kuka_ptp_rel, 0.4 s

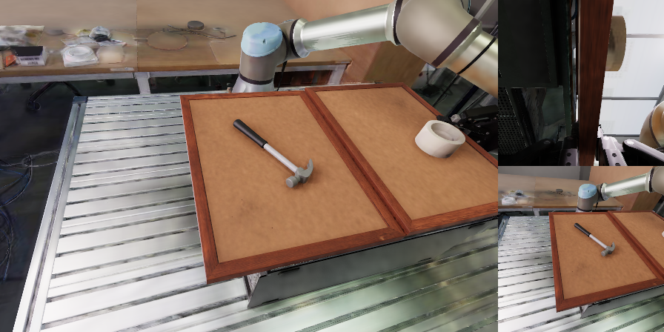R joints 124 -27 37 -11 -115 -89, -307 422 194, 85 -52 1, 0 1 100, 17. Camera 301 744 508, -28 -63 -73, -95 29 12

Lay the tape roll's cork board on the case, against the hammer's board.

PTP_REL {A1 -0.02, A2 0.07, A3 0.35, A4 -0.42, A5 -0.03, A6 -0.01}
GRIP(0.0)
